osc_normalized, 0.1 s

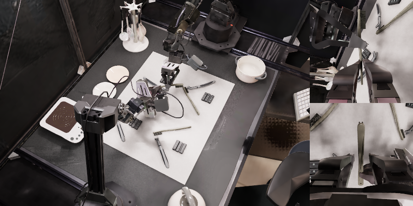R 41 -48 80, -15 42 -90, -11 89 43, 24. L 76 -30 69, -7 -94 -34, -43 34 -83, 3. Camera -244 589 989, 27 -49 -83, -88 -48 0

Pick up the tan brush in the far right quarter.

[0.013, -0.045, 0.053, 0.006, -0.006, 0.000, 0.13, -0.004, 0.057, 0.001, 0.044, 0.008, 0.029, 1.00]
